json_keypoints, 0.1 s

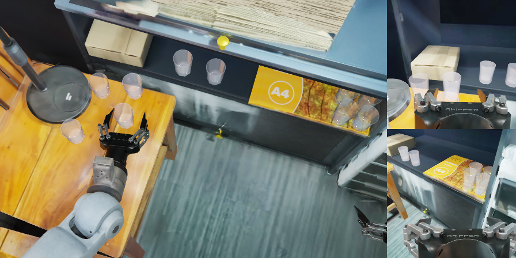R 295 -339 128, 78 19 -60, 26 -97 2, 104. L 558 204 100, 90 -20 -38, -21 -98 0, 75. Camera 124 84 1196, 33 -3 -95, -9 -100 0
{"right": {"points": [201.9, -362.5, 199.7, 279.4, -279.7, 126.5, 311.2, -399.1, 129.5]}, "left": {"points": [450.1, 228.0, 145.9, 548.1, 157.8, 99.8, 568.5, 250.7, 99.8]}}

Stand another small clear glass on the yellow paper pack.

{"left": {"points": [439.1, 235.6, 140.4, 538.7, 167.1, 94.6, 557.4, 261.5, 95.1]}}
